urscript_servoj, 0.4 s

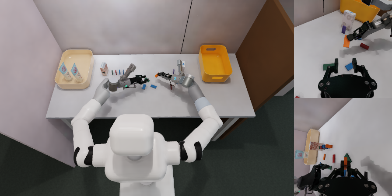R joints 53 38 -58 -63 119 37 -3, 640 -160 89, 60 66 -45, 3 -58 -81, 7. L joints -54 24 62 -62 -56 18 -30, 606 -51 95, 42 -85 -32, -85 -49 19, 35. Camera -193 -46 1184, 50 -1 -87, -3 -100 -1
servoj([0.9299, 0.6651, -1.0049, -1.1009, 2.0788, 0.6491, -0.0569]) # right
rq_move(231) # right
servoj([-0.9370, 0.4156, 1.0898, -1.0771, -0.9703, 0.3197, -0.5272]) # left
rq_move(127) # left

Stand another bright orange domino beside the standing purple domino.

servoj([0.9483, 0.7295, -1.0555, -1.2083, 1.9063, 0.5262, -0.1764]) # right
rq_move(255) # right
servoj([-0.8589, 0.4777, 1.0469, -1.3315, -1.0230, 0.4879, -0.1917]) # left
rq_move(125) # left
